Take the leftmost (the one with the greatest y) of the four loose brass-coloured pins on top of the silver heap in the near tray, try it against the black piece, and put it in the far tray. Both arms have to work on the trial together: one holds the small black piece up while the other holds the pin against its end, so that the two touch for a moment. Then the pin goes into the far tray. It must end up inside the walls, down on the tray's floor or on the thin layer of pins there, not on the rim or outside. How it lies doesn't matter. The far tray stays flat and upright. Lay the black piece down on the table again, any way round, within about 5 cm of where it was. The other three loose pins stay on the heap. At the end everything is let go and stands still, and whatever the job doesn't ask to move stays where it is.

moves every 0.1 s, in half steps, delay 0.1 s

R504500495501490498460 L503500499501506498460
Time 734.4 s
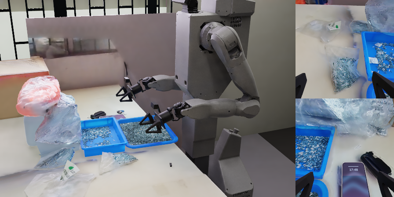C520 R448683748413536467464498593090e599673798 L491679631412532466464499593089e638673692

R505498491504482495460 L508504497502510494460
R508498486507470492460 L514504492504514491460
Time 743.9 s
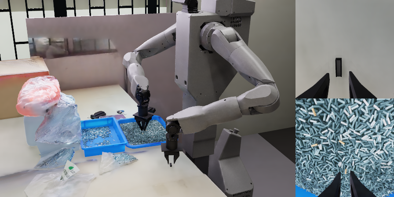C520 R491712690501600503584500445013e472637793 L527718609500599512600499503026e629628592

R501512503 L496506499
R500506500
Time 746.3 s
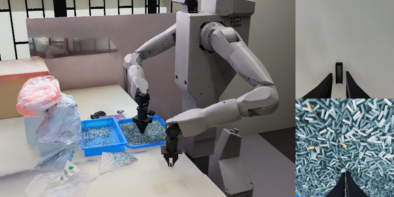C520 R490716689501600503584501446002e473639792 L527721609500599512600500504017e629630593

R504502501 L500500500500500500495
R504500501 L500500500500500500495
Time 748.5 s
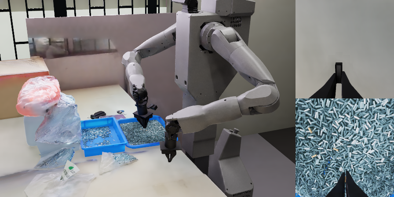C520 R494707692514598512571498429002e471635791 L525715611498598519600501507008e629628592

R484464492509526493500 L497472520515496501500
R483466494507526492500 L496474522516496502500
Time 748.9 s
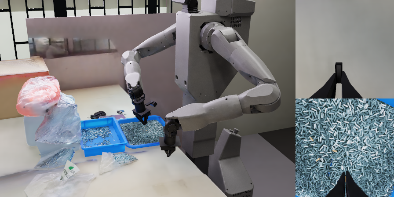C520 R494702691525596516557499418002e469633789 L524709615496595530599501510008e630627591

R484468498505526491500e478464500 L489478528515496501500
R476464495505526493500 L485478533516496502500
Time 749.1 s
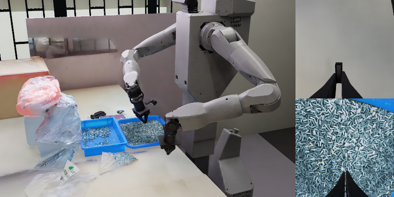C520 R495700692531594517549500413002e468631789 L523707617496594534599500512008e630627591

R475466497505528491500 L486480537518496503500
R481474499506528490500 L485482539518496503500
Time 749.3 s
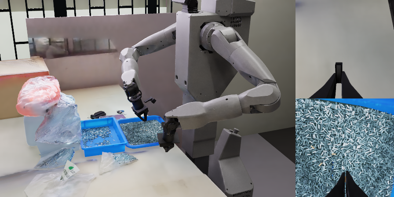C520 R494697691536592515541499409002e467629790 L522705620494592539599500514008e629628592

R484476502504526489500e490478515 L483482539516496502500
R484476502504526489500e489476517 L484482541516496502500
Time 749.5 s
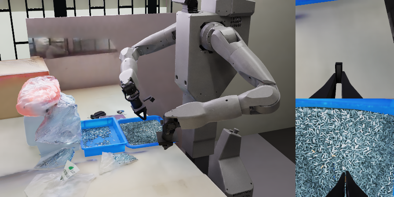C520 R494695691542590514532500405002e467628791 L520704623493589544599501515008e629630593

R480472503502528490500 L483482545516496502500
R479472498502528490500 L480482542516494502500
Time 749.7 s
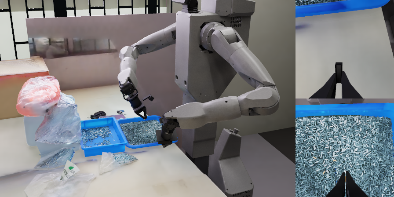C520 R494693692548587512524500403002e466627792 L519702628492587549599500517008e629632594

R482476502502528488500 L479484543518494503500
R489480502501526487500 L478484545518494505500
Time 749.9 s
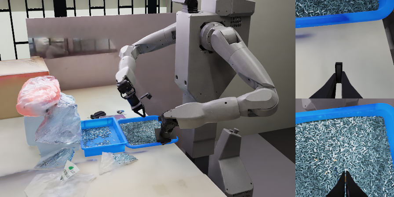C520 R493690692552585508514500401002e466627795 L517701632490584554598500519008e629634596

R488482504501526487500e499488530 L478484545516496504500
R485480505501528487500e499486532 L478486545516496504500
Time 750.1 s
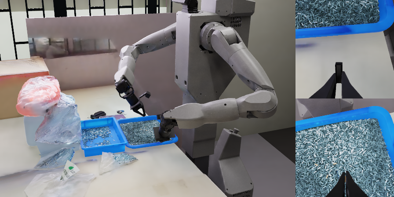C520 R493689692558582503506500400002e467627797 L515700636488580558598500520008e628637597

R481478504500528489500 L476486546518494505500
R482478502498526489500 L477488549518494505500
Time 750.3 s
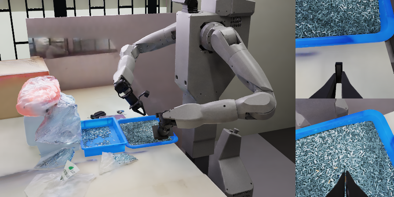C520 R493688693562578498496501400002e467626800 L513699640486577562598500522008e628639599

R487480501496526488500 L477488549516494504500
R490484503497526486500 L477488549516494504500
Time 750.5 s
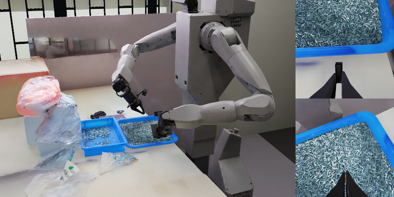C520 R492686692565575491487500401002e468626803 L511698644484573566597500524008e627642601

R490486505497526486500 L475488548518496505500
R488486504496528488500 L476490551518496505500
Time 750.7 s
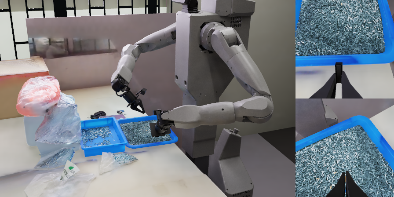C520 R493685693569571485478500402002e469627807 L509697649481570569597500526008e626645604

R488486504496528488500 L476490551518494505500
R490486505496526488500 L477492549518494505500
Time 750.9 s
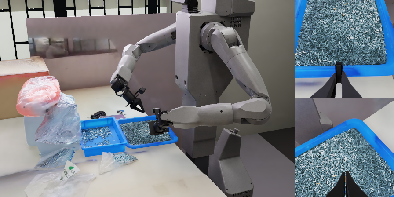C520 R492684692570567477469500405002e471628810 L507696654479565573596501527008e625648606

R488488504494526489500 L478494547518494505500
R489486502494526489500 L480496548516496504500
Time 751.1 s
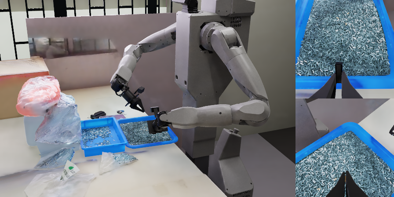C520 R492683692571563469460500408002e473628814 L504695658477561576596501529008e625651609

R490488505494526489500 L480496546516496504500
R488490504494526489500 L478494545517494506500
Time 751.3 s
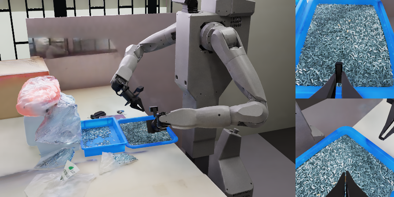C520 R492682692571559461452500412002e475629818 L503695663475557578595500531008e624654612

R490490505492526488500 L477494543517494506500
R490492505491526490500 L480494546517496506500
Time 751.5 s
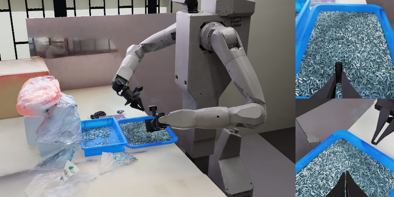C520 R492681692570554453444500417002e477630822 L500694666472552581595501533008e623657615

R492494503491526490500 L483498545518496505500
R492494503491526490500 L484496543518494505500
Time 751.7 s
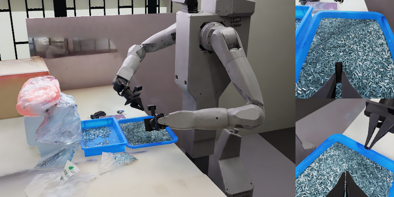C520 R492680692567550445436500423002e480631825 L498694671470547583594501534008e623660619

R490494503491526490500 L484498541517494506500
R490494503490526492500 L485498539517496506500
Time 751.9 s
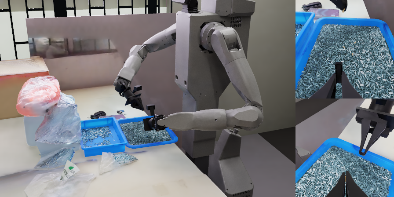C520 R492680692564545437429501429002e482632829 L496693674467542585593501536008e622662622

R491494501488526493500e536516535 L486500535515496506500
R493494502488524493500e538516534 L488498532513496505500
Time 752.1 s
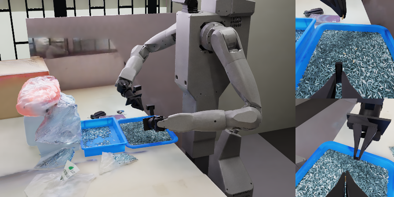C520 R491680692558541430423501436002e485633832 L495693678465537586593501537008e622664625

R497498501488524491500 L492498527511496504500
R499502502488524491500 L493498523512496502500
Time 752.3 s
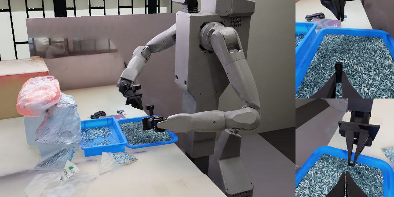C520 R490679691553536423418500443002e489635835 L494693680463533587592501539008e622666628

R497500501486526492500 L495498519510498502500
R492496499485526494500 L494500515507498503500
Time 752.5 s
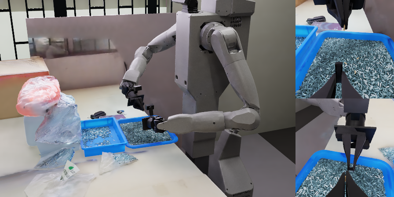C520 R491680691547531417413501451002e492636838 L493693682462529588592501540008e622667630

R494504498488520498500 L495500513
R498508495492516499500 L496500511
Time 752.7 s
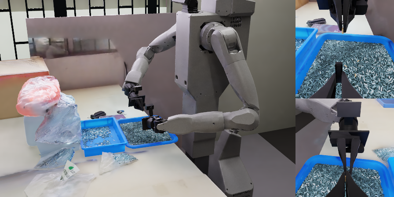C520 R491680691540526412409501459002e495637840 L492693684461528588592501540008e621668631

R496504494496510500500 L499500508
R496502494 L497498507
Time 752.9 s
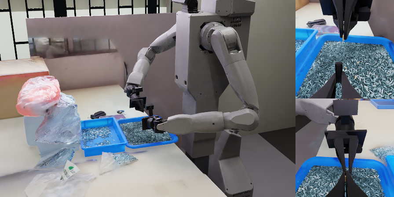C520 R491682690536524410407502464002e497638841 L492693685461527588591501540008e621668632

R492502493 L497498507
R490500492 L497498507
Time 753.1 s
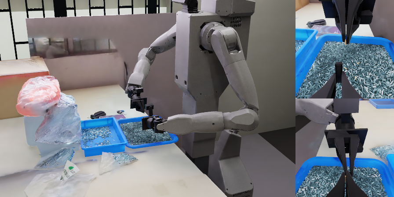C520 R492683690535523409407502465002e498638841 L492693685461527588591501540008e621668632

R490502492 L497500507
R492502493 L497500507
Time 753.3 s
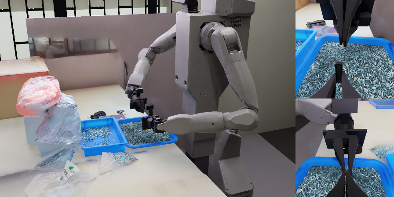C520 R492683690535523409407502465002e498639840 L492693686461526588591501540008e621669633

R494500493 L498498506
R493496495
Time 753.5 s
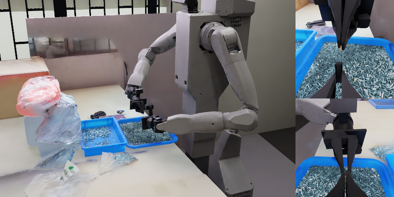C520 R491684689535523409406502465002e498639840 L492693687461526588591500540008e621669633

R493494497
R493494497
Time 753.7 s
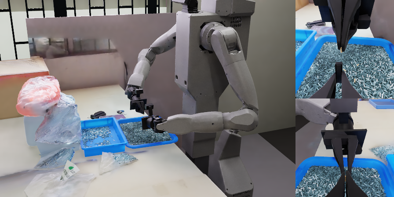C520 R492684689535523409407501465002e498640840 L492693687461526588591500540008e621669633

R493494497
R493494497
R493494497
R494496498
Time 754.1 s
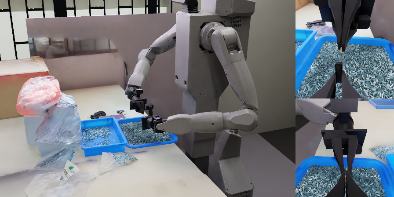C520 R492684689535523409407501464002e498640840 L492693687461526588591500541008e621669633

R496496499
R496496499
hold
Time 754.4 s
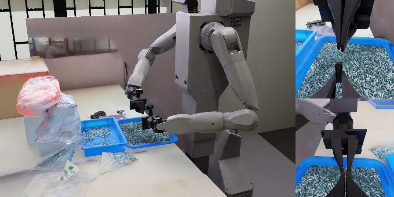C520 R491684689535523409407501464002e498640840 L492693687461526588591500541008e621669633

hold
hold
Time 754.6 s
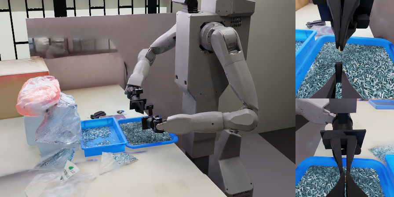C520 R491684689535523409407501465002e498640840 L492693687461526588591500541008e621669633

hold
R502502494
R504502489
R504502489
R505506493
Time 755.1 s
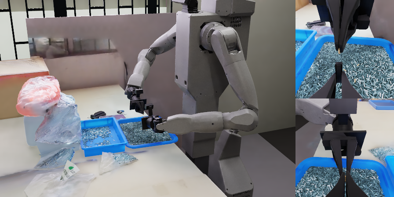C520 R491684688535523409407500464002e497640839 L492693687461526588591500541008e621669633

R501512496
R501510498
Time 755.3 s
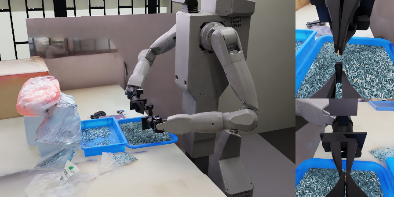C520 R491684687535523409407500464002e497641838 L492693687461526588591500541008e621669633

R502506501
R504504501
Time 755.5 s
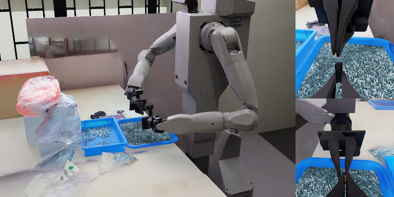C520 R491684687535523409407500465002e497641838 L492693687461526588591500541008e621669633

R502504501
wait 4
R504506501
R507508503
R508512501
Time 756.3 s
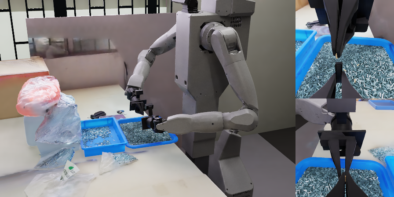C520 R491685687534523409406500465002e497641838 L492693687461526588591500541008e621669633

R505512498
R501508496
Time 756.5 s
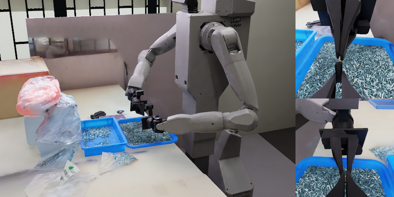C520 R492686687535523409407500464002e498641838 L492693687461526588591500541008e621669633

R501506496
R503506499
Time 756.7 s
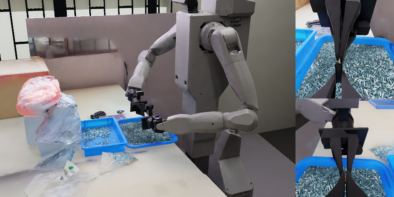C520 R492686687535523409407500464002e498642837 L492694687461527588591500541008e621669633

R500506500
R500504500
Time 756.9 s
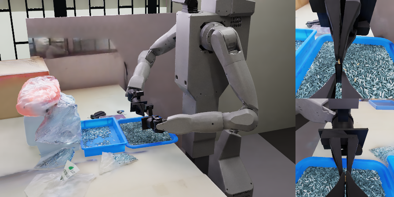C520 R492686686535522409407500464002e498642837 L492694687461527588591500541008e621669633

R502504501
R502504501
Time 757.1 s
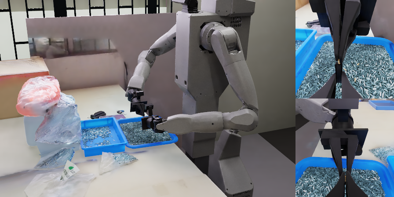C520 R492686686535522409407500464002e498642837 L492694686461527588591500541008e621669633

R502504501
R502504501
R502504501
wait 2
R499496504 L503498493
R494492504 L506498485
R477484504507502503500 L514500463493500497500
R461476502515506506500 L522500442483500494500
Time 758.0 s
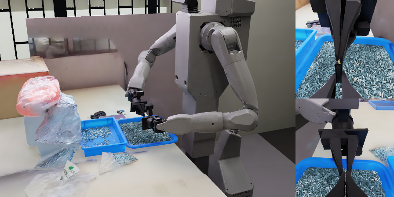C520 R492686686535523409406500465002e498642837 L492693686461527588591500541008e621668632

R438472500518508509500 L531504424473500487500
R425470495518510509500 L536510422467500485500
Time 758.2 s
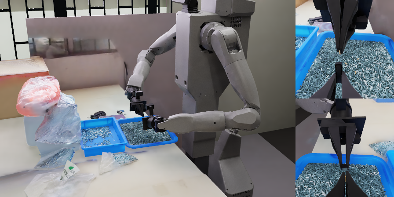C520 R490687687533530411406502466002e496640837 L494692680461533586591500541008e623666628

R437472491512508507500 L530510443475502488500
R439480487510506506500 L530508445476502489500
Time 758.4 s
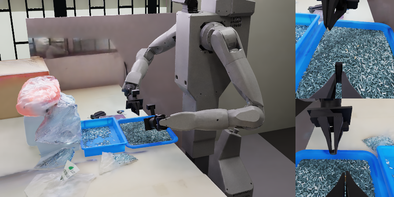C520 R483685687530537412405501469002e494638837 L497693673463543582591500541008e625662623

R434490488515508506500 L531510437473502487500
R433492485515508506500 L533508436473502487500
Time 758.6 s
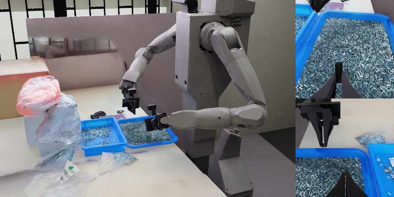C520 R477685686526542413404501471002e492637835 L499693668465550579591500541008e626658618

R434488481510506506500e483504472 L535512426472500489500
R432494481510506506500e482508468 L537514426472500489500
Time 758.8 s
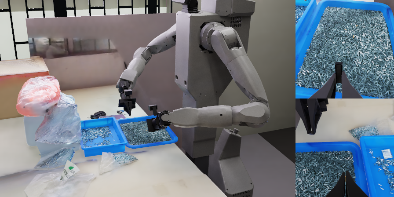C520 R471685685523548415403501474002e489637833 L502694662467558574591500541008e628654614

R434502481513506505500 L540514430473500487500
R442508484514506503500 L539514427473500486500
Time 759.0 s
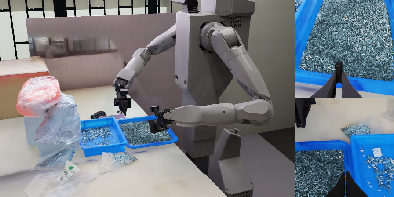C520 R464685684520552417403500476002e488638830 L505695655469566569591501541008e630649609

R439506481513506505500 L538514424473500487500
R435506479511506504500 L538516424473500487500
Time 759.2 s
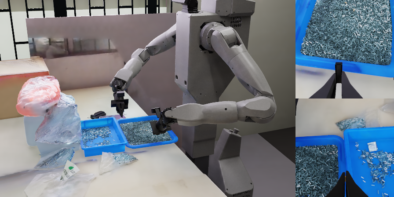C520 R459688683518557420402501478002e486638827 L508696649471572563591501541008e631645605

R437514480511504504500 L539520427473500487500
R441520482513506505500 L539522427473502487500
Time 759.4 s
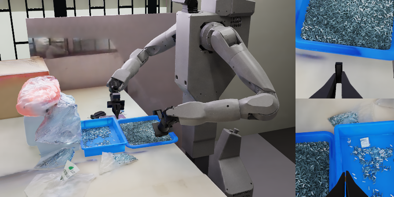C520 R453690681516561422402500480002e484638823 L511697642474579556591501541008e632640602

R444522483514506503500 L537520431473502487500
R450526481514506503500e487512454 L536522428472500485500
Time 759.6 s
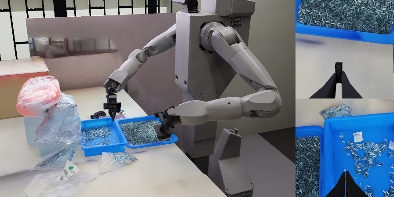C520 R448694680513566426402500482002e482638819 L515699635478584549591501540008e633635599

R447534482514506503500e489514451 L536526428469500486500
R458532482510506502500 L531524437475500488500
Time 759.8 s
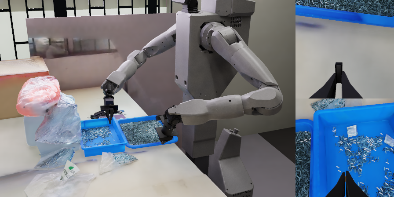C520 R442697679511570429401500484002e480639815 L518701629481589540591501541008e634631596

R465542485508502501500 L531532441473500487500
R466550487506502502500 L532540439469500486500
